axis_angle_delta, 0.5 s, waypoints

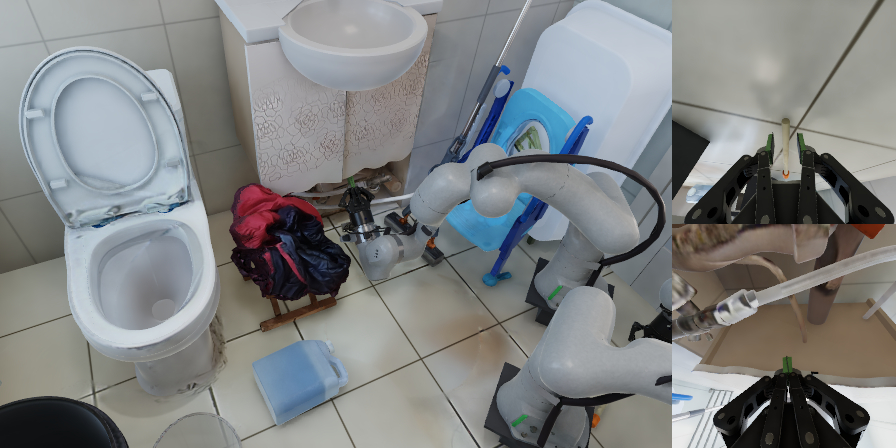R 729 -180 275, 65 -57 51, 65 76 3, 0. L -286 -168 33, 15 35 -93, -96 29 -4, 39. Camera 221 913 1295, 32 -62 -72, -87 -49 4

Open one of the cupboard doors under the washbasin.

right position: 3.1 -0.7 1.1; rotation: -0.93 0.07 0.35 2.5
left position: 0.0 -0.2 -1.6; rotation: -0.20 0.57 -0.80 1.2; gripper: 4.0
